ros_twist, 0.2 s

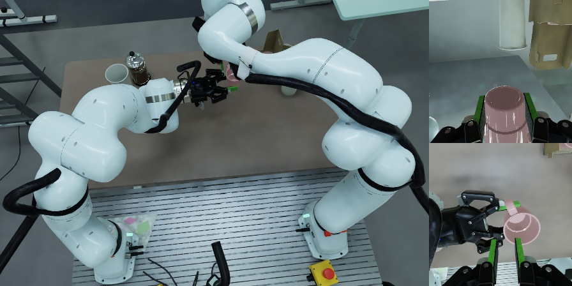R 481 -79 278, 1 -8 -100, -2 -100 8, 26. L 479 -107 177, 8 -100 0, 100 8 0, 51. Camera -171 10 1131, 40 -2 -92, -10 -99 -2

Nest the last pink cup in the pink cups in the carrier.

right_twist: {linear: {x: -0.009, y: 0.016, z: -0.005}, angular: {x: -0.05, y: -0.01, z: -0.04}}
right_gripper: {position: 0.026}
left_twist: {linear: {x: 0.000, y: 0.000, z: 0.000}, angular: {x: 0.00, y: 0.00, z: 0.00}}
left_gripper: {position: 0.010}
